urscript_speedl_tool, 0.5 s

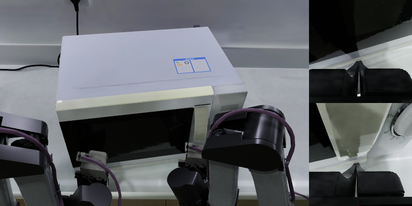R 132 696 497, 15 12 98, 99 -7 -14, 0. L -134 695 449, 12 19 97, 99 4 -13, 0. Camera 714, 1 68 73, 100 -2 0

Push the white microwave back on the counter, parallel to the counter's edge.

speedl(in_tool([-0.001, -0.003, 0.002, 0.00, 0.00, -0.02]), a=5) # right
rq_move(255) # right
speedl(in_tool([0.000, -0.004, 0.002, 0.05, 0.00, 0.02]), a=5) # left
rq_move(255) # left
